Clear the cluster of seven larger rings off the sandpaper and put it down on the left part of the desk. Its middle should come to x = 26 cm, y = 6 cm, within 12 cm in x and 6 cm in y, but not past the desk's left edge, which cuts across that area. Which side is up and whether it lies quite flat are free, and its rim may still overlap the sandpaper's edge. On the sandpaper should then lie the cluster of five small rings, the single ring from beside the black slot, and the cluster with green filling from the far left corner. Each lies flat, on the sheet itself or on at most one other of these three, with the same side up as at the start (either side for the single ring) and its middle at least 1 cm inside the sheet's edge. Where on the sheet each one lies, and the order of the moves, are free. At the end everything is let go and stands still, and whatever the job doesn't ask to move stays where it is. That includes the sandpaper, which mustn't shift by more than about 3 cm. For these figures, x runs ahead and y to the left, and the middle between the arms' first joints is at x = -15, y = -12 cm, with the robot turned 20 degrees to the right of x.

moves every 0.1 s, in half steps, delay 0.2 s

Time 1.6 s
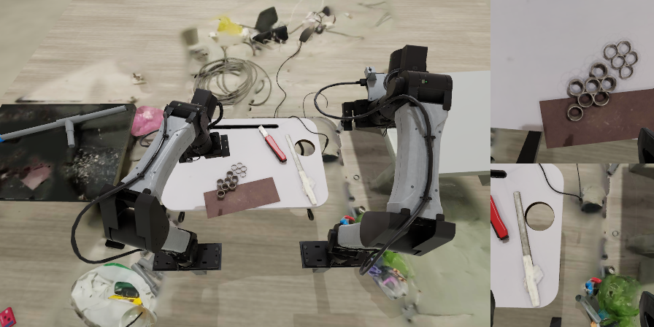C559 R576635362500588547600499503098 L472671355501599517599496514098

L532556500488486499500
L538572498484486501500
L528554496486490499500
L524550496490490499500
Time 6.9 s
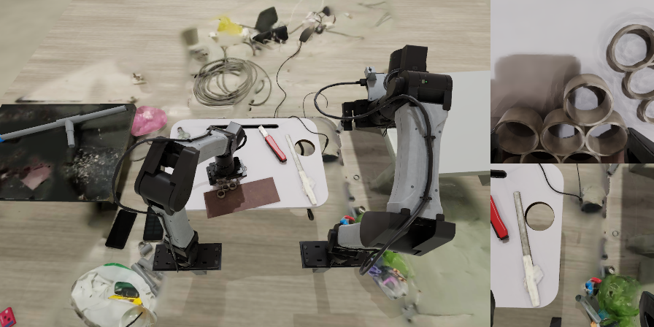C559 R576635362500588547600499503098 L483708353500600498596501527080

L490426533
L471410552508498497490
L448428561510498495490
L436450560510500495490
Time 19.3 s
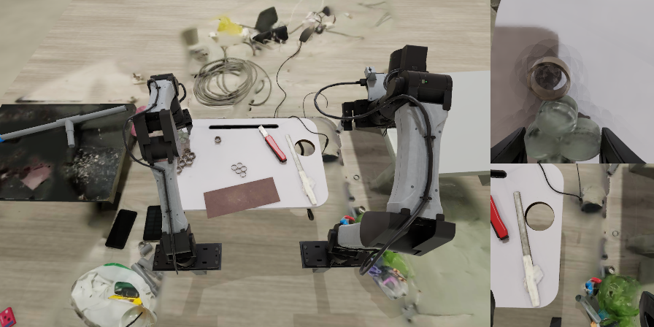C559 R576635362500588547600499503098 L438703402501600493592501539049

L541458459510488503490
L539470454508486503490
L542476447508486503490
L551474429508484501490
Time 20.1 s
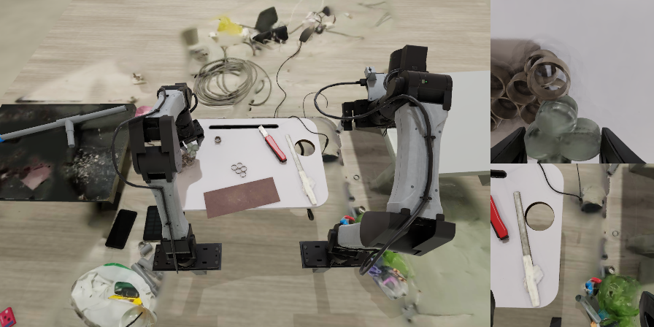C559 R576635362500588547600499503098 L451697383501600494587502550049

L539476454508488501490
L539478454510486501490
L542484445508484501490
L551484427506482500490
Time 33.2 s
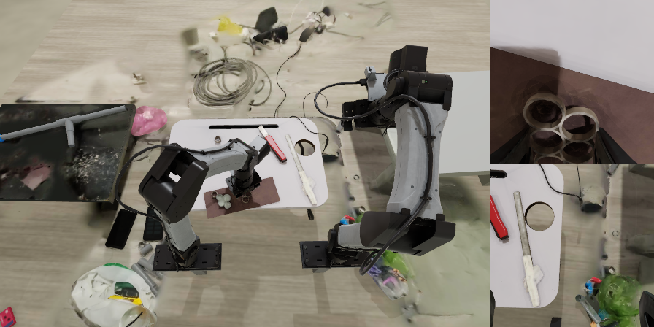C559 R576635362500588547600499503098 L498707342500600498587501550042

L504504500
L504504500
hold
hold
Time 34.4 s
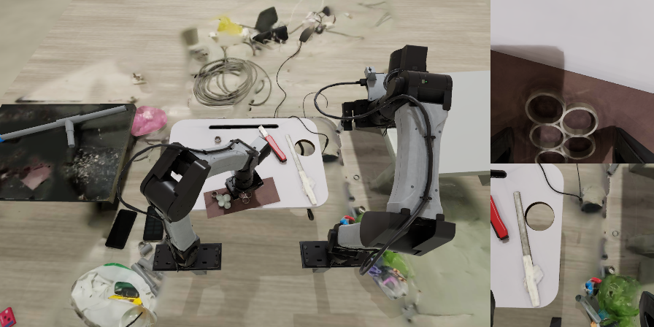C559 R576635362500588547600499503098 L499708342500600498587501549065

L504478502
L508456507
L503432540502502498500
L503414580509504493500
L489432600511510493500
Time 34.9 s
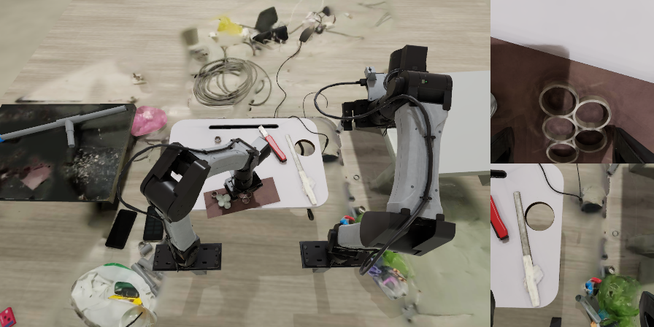C559 R576635362500588547600499503098 L498706341497600495588505548065

L476460599506516494500
L466480590502522498500
L464484590502524498496
L464482592504526498495
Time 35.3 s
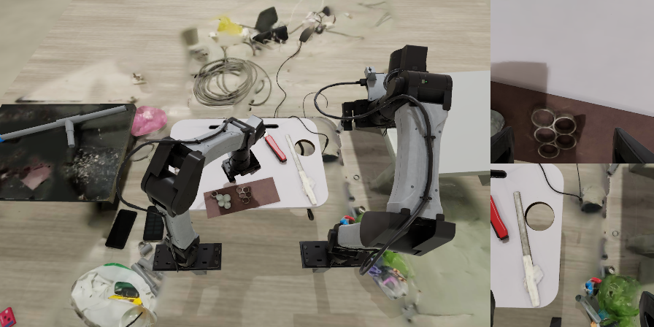C559 R576635362500588547600499503098 L496698354499600497589502545065

L464484592504526498500
L462486592504526498500
L460486592504526498500
L458486591506524498500
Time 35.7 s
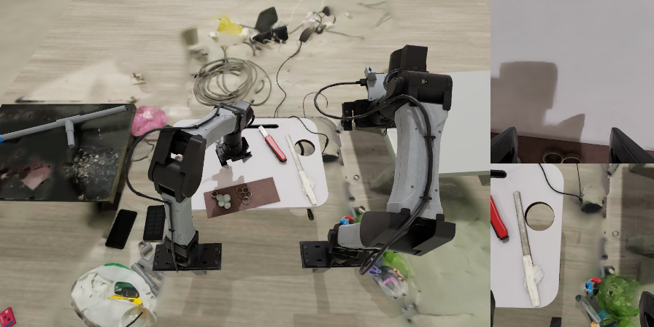C559 R576635362500588547600499503098 L490698365499600497593502537061

L458484591506524498500
L456486591504524498500
L456486591504524498500
L458492585504522498500
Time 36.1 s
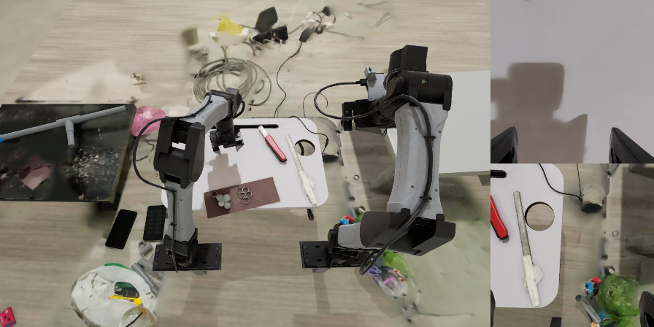C559 R576635362500588547600499503098 L483698380500600497597501525061

L465494576506518498500
L470496564506514498500
L475494552504512498500
L475494544504508500500
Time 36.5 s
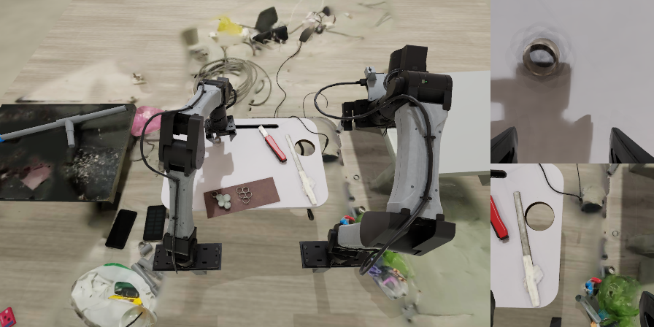C559 R576635362500588547600499503098 L477699392500600497599500516061

L480492537504506500500
L484496529
L484500525
L485504521
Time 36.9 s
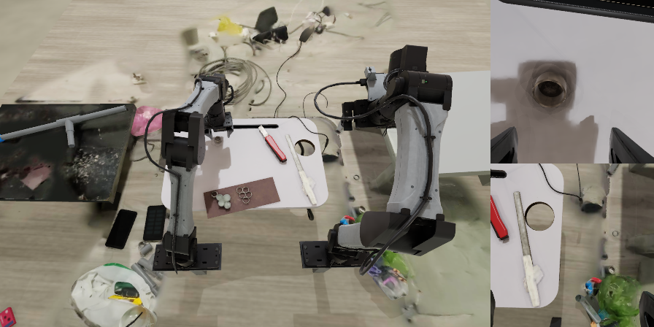C559 R576635362500588547600499503098 L475700397500600497599500511061

L485504519
L485504521
L486502523
L487498521506498498500
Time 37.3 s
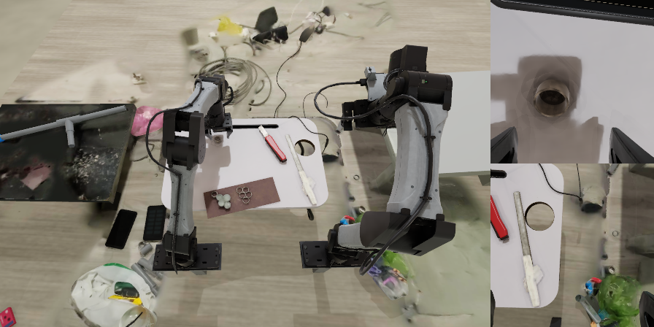C559 R576635362500588547600499503098 L474702398500600496600501510061

L489492521506498498500
L489490519506498498500
L489490517506498500500
L489490515506496500500
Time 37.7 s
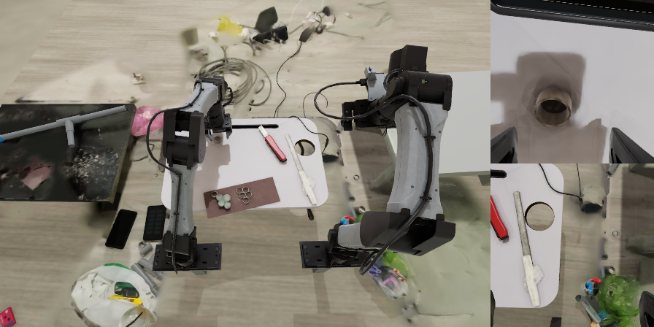C559 R576635362500588547600499503098 L473704398500600496600500509061

L491490513
L495492510
L498494506
L500498502
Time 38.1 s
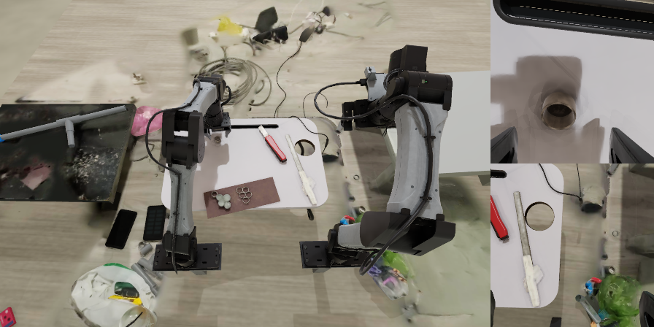C559 R576635362500588547600499503098 L472703400500600497599500510061

hold
hold
L496510500
L494518500
L490522495
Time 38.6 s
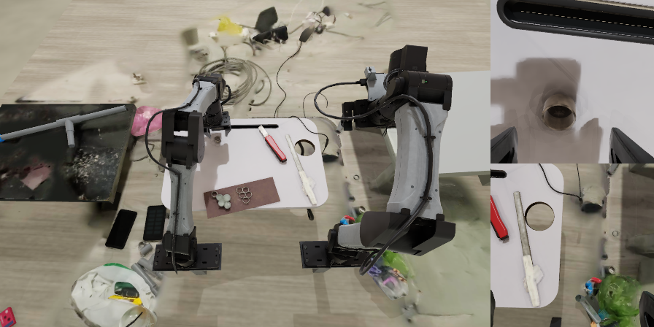C559 R576635362500588547600499503098 L472702401500600498599500510061

L491528485494500502500
L491534479492500501500
L493538478490502501500
L495532478490502501500
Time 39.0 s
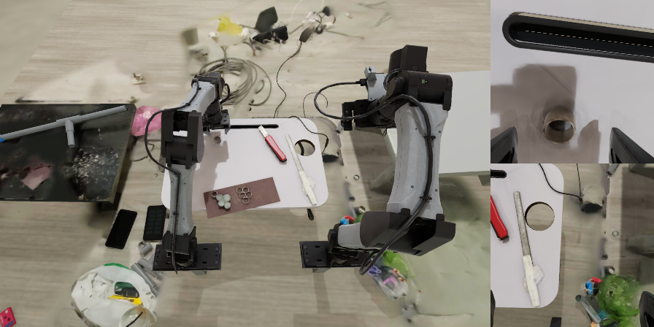C559 R576635362500588547600499503098 L472703403501600502599499511061

L495532480490502501500
L495534480492502501500
L497532480492502501500
L496526476490502501500
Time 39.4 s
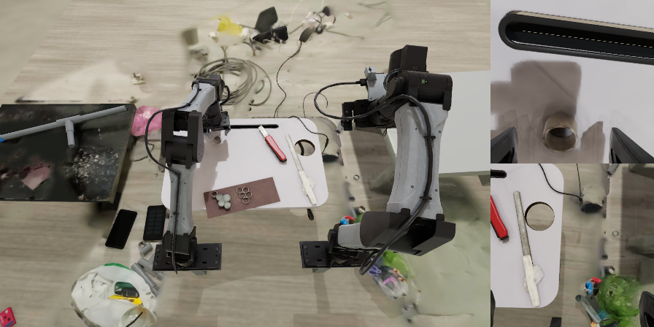C559 R576635362500588547600499503098 L472705403501600502599499511061

L495522478490502501500
L495522478492502501500
L495522478492502501500
L495520478490502501500
L497512486494502502500
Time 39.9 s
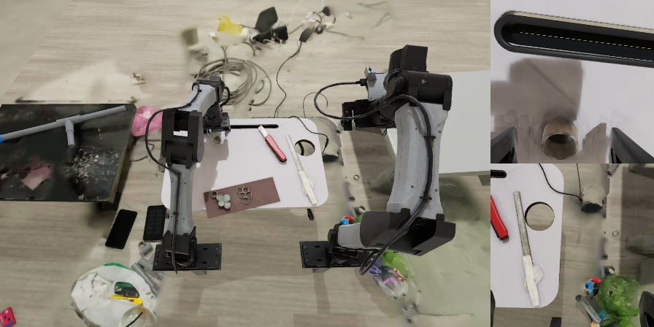C559 R576635362500588547600499503098 L472707403501600501599499511061

L499506490
L499506492
L500502494
hold
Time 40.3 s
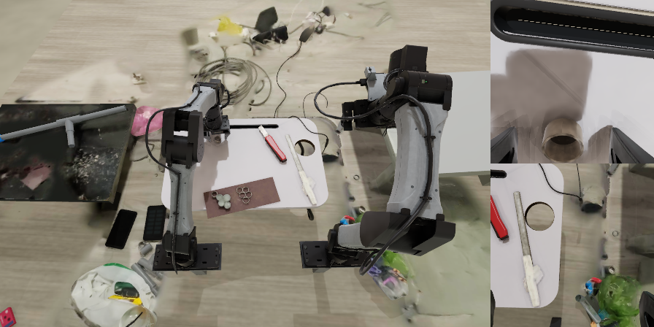C559 R576635362500588547600499503098 L471709401501600499599500511061

hold
L500500500500500500460
L500500500500500500460
L500500500500500500461
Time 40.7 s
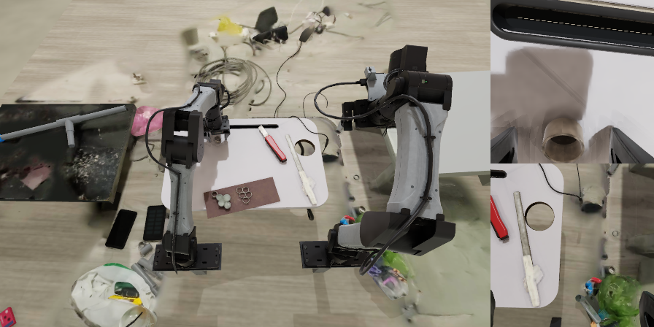C559 R576635362500588547600499503098 L471709401501600499599500510050

L500500500500500500476
L500500500500500500477
L500500500500500500477
hold
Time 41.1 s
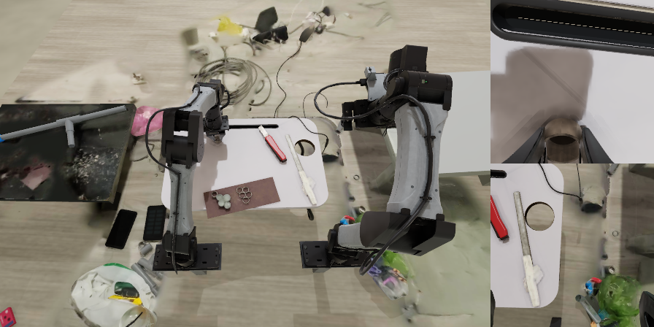C559 R576635362500588547600499503098 L471709401501600499599500510024

L502478504
L501456508
L520426505
L540402503512502499490
L553416481512506499490
L568422470516508497490
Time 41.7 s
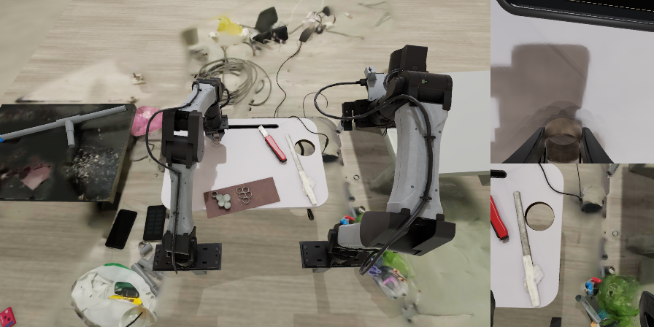C559 R576635362500588547600499503098 L471705397499600492599501510024

L567430454516508495490
L562450444514506497490
L560462442510506497490
L562468440510506497490
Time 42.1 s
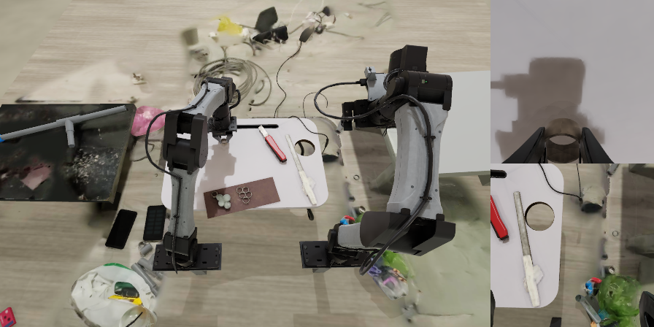C559 R576635362500588547600499503098 L479699391499600493600502504024

L544468465510502497490
L543466463510502495490
L547468457510502495490
L556468444510504495490
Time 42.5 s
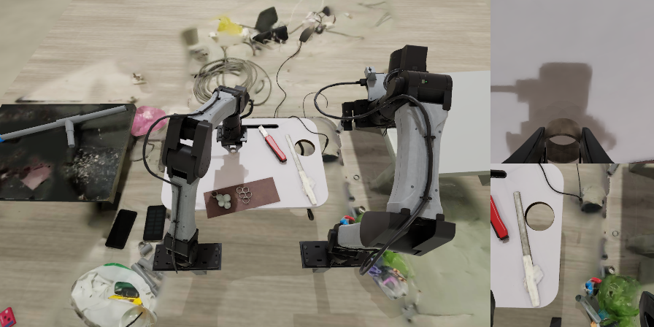C559 R576635362500588547600499503098 L488698379498600493600502498024

L549468463510502495490
L547470463510502495490
L549474455510502495490
L558472442510504495490
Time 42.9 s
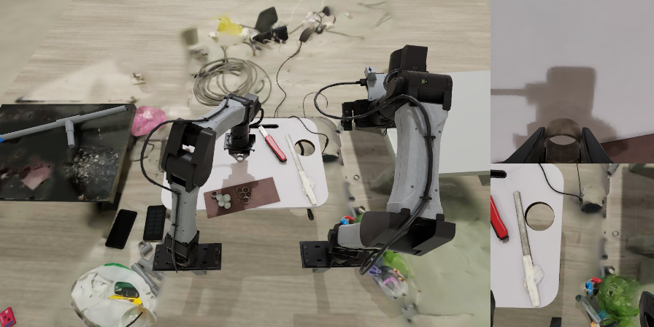C559 R576635362500588547600499503098 L495697371497600494600502494024

L547470461511502493490
L545474463511500493490
L549480457509502493490
L558482442508504495490
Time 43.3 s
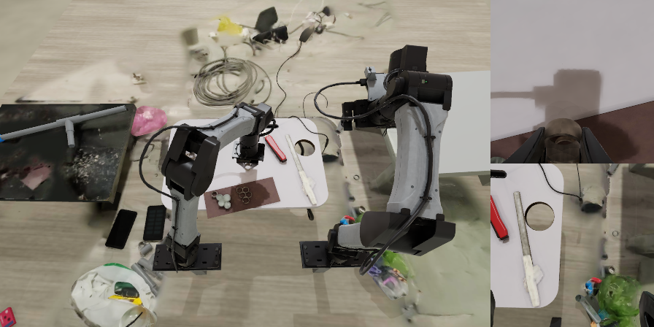C559 R576635362500588547600499503098 L501697362497600494599503489024

L560496444509504493490
L549506455509500493490
L536512464506498494490
L532508470506498494490
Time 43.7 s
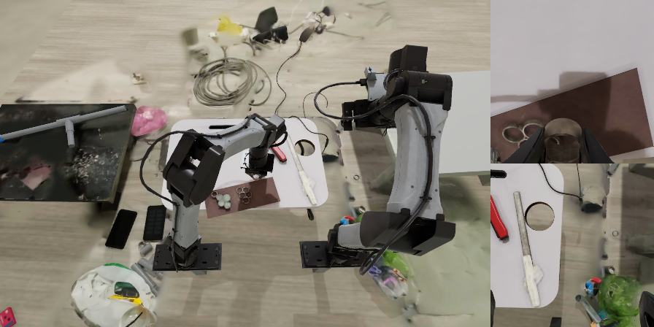C559 R576635362500588547600499503098 L508698353497600495599503485024

L525500482506498494490
L519500491506496494490
L514504497506496494490
L512506499504498494490
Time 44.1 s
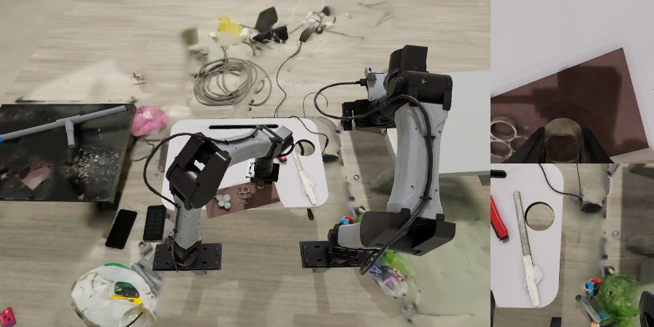C559 R576635362500588547600499503098 L512703347497600496599503483024

L512506497504498494490
L512506499
L512504497
L512506497
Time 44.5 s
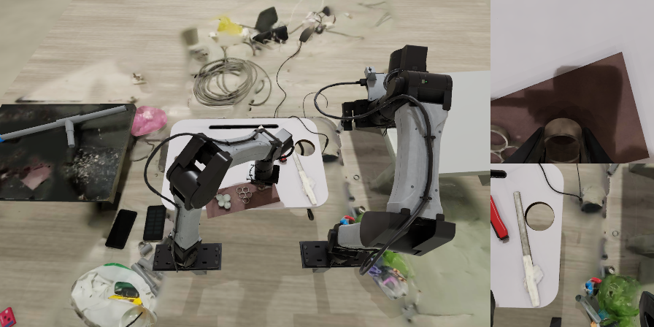C559 R576635362500588547600499503098 L513706347498600497599502484024

L510510499
L508508497
L508504497
L510500499
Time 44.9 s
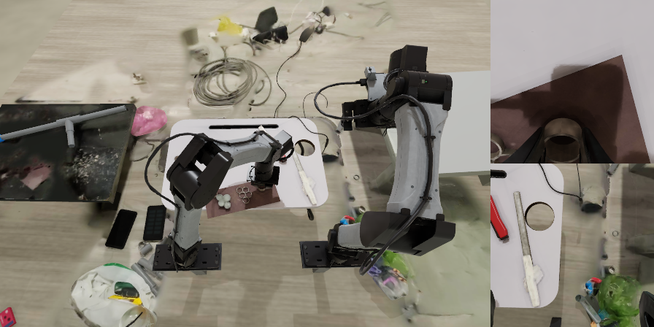C559 R576635362500588547600499503098 L513707347499600498599501484024

L510498499
L510498499
L510498499
L508498499
L506498500
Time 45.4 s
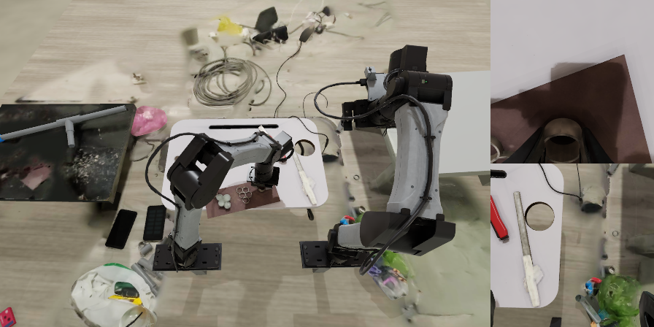C559 R576635362500588547600499503098 L513708347499600498599501484024

L504498500
L504498500
hold
L502498500500500500527
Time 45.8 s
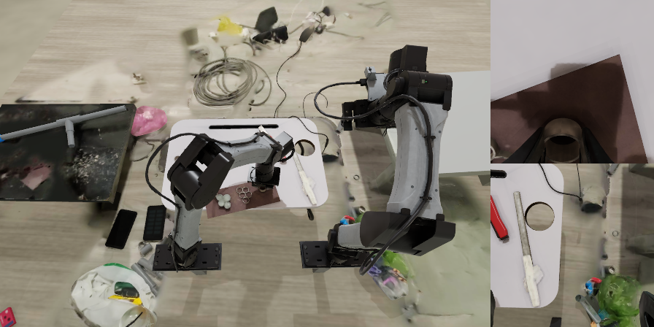C559 R576635362500588547600499503098 L514708347499600499599501485024

L502498500500500500527
L502498500500500500520
hold
hold
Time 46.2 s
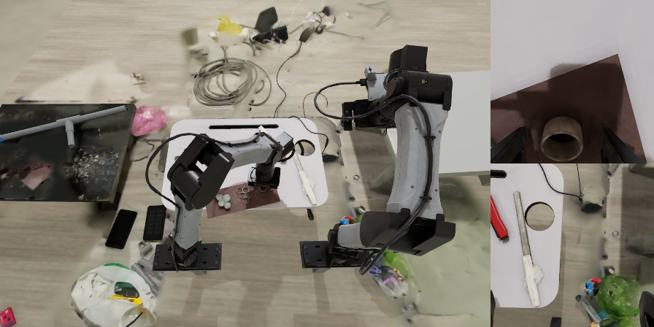C559 R576635362500588547600499503098 L514708347499600499599501485049

hold
L504478504
L508458507
L505426516510500497513
L500404524521500491513
L476396525535500488529
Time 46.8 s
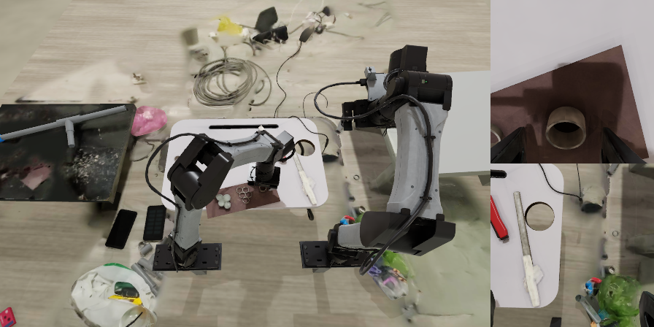C559 R576635362500588547600499503098 L513706346497600497599502485053

L460394529547502487523
L432410522551500491524
L415432516548500497514
L411446516540500503507
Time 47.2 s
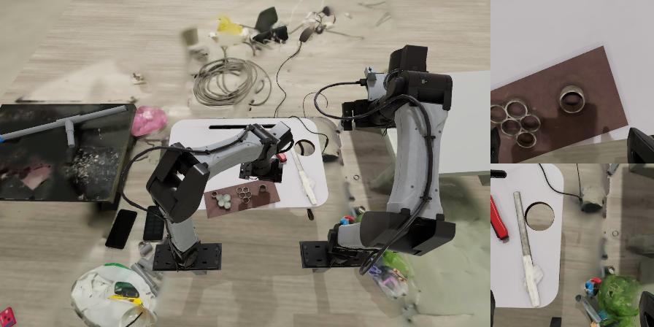C559 R576635362500588547600499503098 L511691348505599512599497485088

L417452517534500504500
L445470514522502505500
L465484510514502507500
L480496507508502507500
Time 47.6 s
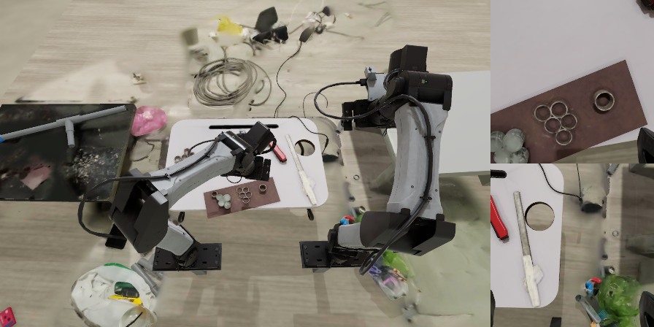C559 R576635362500588547600499503098 L500682349508595531599497485098

L482498505506500504500
L484498505506500504500
L486496505506500502500
L488496505
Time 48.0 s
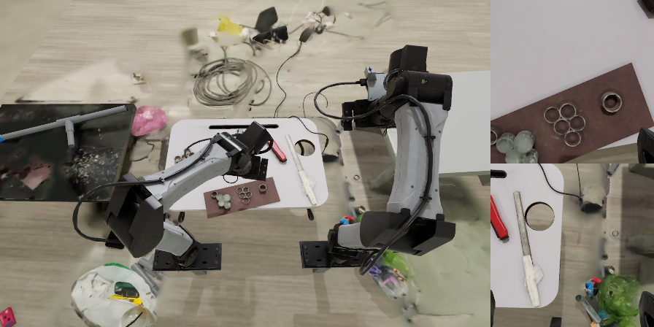C559 R576635362500588547600499503098 L499682349507594533599499484098

L492496503
L496498502
hold
hold
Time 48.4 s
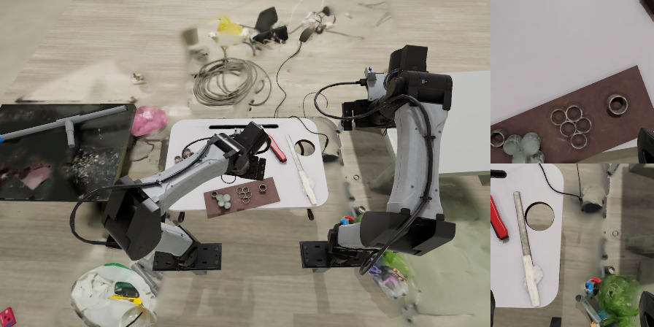C559 R576635362500588547600499503098 L497681350506593535599500484098

hold
hold
hold
hold
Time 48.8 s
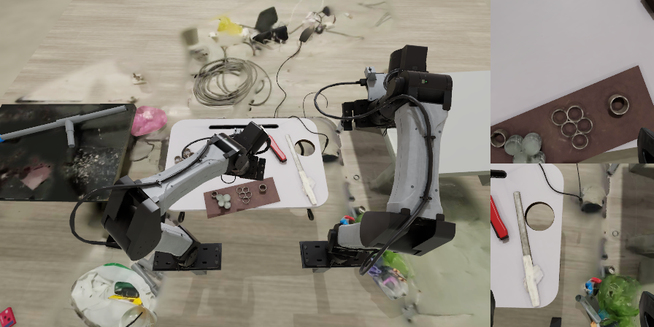C559 R576635362500588547600499503098 L497681350506593535599500484098

hold
hold
hold
hold
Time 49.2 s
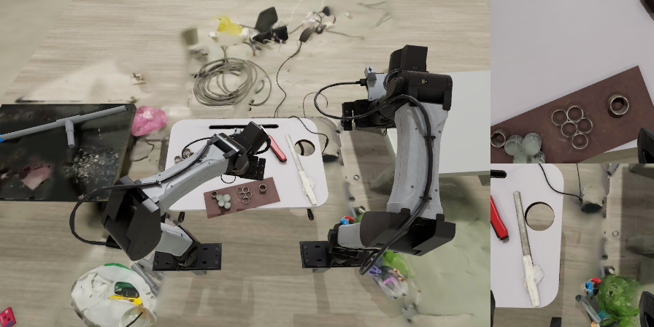C559 R576635362500588547600499503098 L497681350506593536599500484098

hold
hold
hold
hold
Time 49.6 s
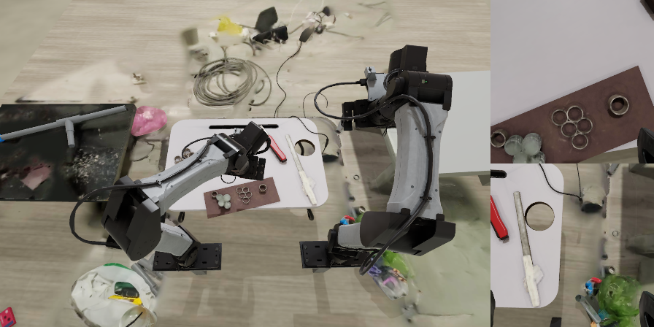C559 R576635362500588547600499503098 L497681350506593536599500484098

done
